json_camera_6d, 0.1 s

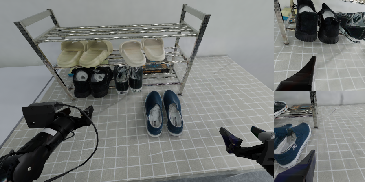R 339 133 371, -2 -41 91, 100 -3 1, 100. L -215 71 417, 8 -38 92, 99 -9 -12, 85. Camera 504, -2 -70 -71
{"right": {"position": [0.339, 0.133, 0.371], "rotation": [-0.023, -0.912, -0.409, 0.999, -0.030, 0.012], "gripper": 0.100}, "left": {"position": [-0.215, 0.071, 0.417], "rotation": [-0.133, -0.922, -0.364, 0.988, -0.094, -0.125], "gripper": 0.085}}

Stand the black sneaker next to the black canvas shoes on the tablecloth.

{"right": {"position": [0.339, 0.133, 0.371], "rotation": [-0.023, -0.912, -0.409, 0.999, -0.030, 0.012], "gripper": 0.100}, "left": {"position": [-0.206, 0.035, 0.446], "rotation": [-0.121, -0.918, -0.378, 0.992, -0.097, -0.082], "gripper": 0.085}}
